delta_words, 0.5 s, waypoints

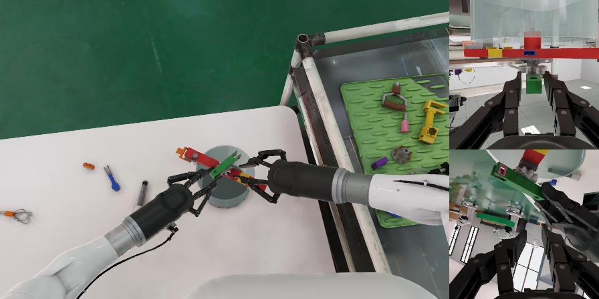R 38 790 287, -80 51 32, -20 26 -94, 20. L -26 870 307, 72 26 64, -66 -1 75, 28. Camera 1037, 0 92 40, 100 0 0

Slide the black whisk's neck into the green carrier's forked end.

R right 0 tipaway 0 open 1 L left 8 up 5 near 8 tipaway 0 open 1
